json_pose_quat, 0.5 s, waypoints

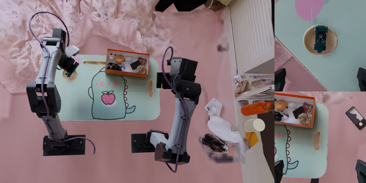R 277 -269 306, 46 3 -89, 3 -100 -2, 90. L 391 223 116, -2 -1 -100, -54 -84 2, 90. Camera 8 -3 1164, 23 -13 -96, -3 -99 13
{"right": {"position": [0.277, -0.269, 0.306], "rotation": [0.012, -0.972, -0.013, -0.236], "gripper": 0.090}, "left": {"position": [0.391, 0.223, 0.116], "rotation": [0.007, 0.959, -0.282, -0.007], "gripper": 0.090}}

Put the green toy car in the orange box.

{"left": {"position": [0.395, 0.222, 0.120], "rotation": [0.002, 0.956, -0.293, -0.002]}}
